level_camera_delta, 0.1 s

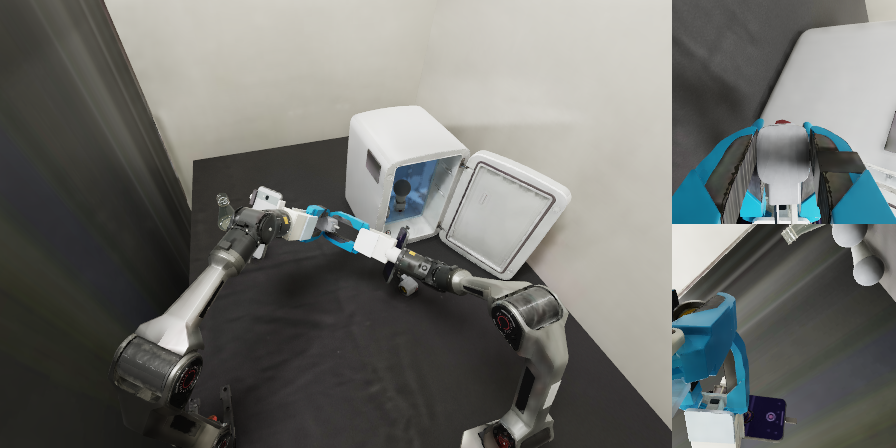R -1 639 603, -85 2 53, -32 77 -55, 35. L -21 616 584, 33 65 69, 34 -76 55, 36. Camera 869, 2 73 68, 100 -3 0

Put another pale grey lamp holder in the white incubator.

R500497499499500502465 L500499500500500500522
